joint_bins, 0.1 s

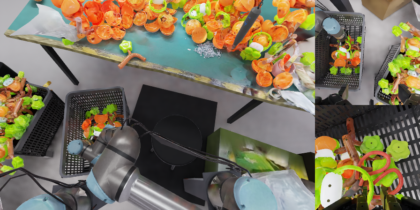R joints 149 3 57 -155 -100 -19, 315 379 293, 19 0 -98, -96 23 -19, 26. L joints 114 -85 111 -118 -93 16, 410 612 898, 6 -3 -100, -13 99 -4, 87. Camera 82 -12 1490, 39 -6 -92, -8 -100 3

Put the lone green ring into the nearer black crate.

128 118 137 129 128 128 193 128 128 128 128 128 128 254
